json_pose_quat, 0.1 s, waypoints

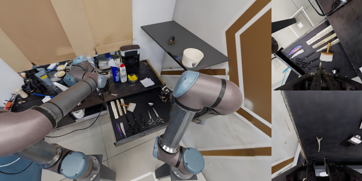R 544 -287 45, 62 17 -77, -26 96 0, 26. L 460 180 220, -14 -46 -88, 96 -28 -1, 3. Camera -88 -5 921, 62 -2 -78, -3 -100 0
{"right": {"position": [0.544, -0.287, 0.045], "rotation": [0.339, -0.124, 0.932, 0.047], "gripper": 0.026}, "left": {"position": [0.460, 0.180, 0.220], "rotation": [0.143, 0.773, 0.584, -0.202], "gripper": 0.003}}

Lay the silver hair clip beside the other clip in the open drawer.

{"right": {"position": [0.545, -0.288, 0.046], "rotation": [0.339, -0.122, 0.932, 0.047]}, "left": {"position": [0.435, 0.151, 0.228], "rotation": [0.141, 0.805, 0.533, -0.217], "gripper": 0.000}}
